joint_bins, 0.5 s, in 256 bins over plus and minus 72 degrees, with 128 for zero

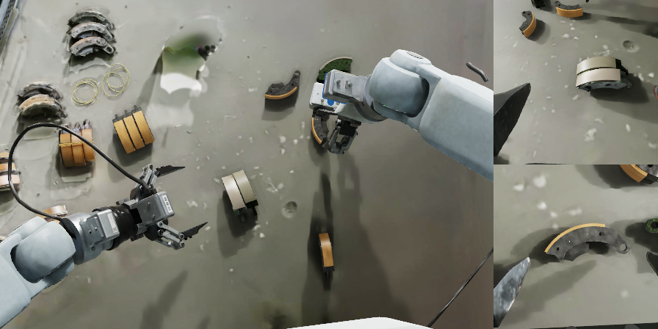R joints -23 49 -50 74 18 -33 -33, 422 -172 34, 8 25 -97, 95 -31 0, 101. L joints 48 -32 42 -92 -22 -12 15, 302 86 120, 27 -76 -58, -96 -27 -10, 101. Camera 138 18 1331, 17 -2 -99, -13 -99 0

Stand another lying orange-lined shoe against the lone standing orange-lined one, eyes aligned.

128 130 128 125 127 129 128 255 128 128 128 128 128 128 128 255
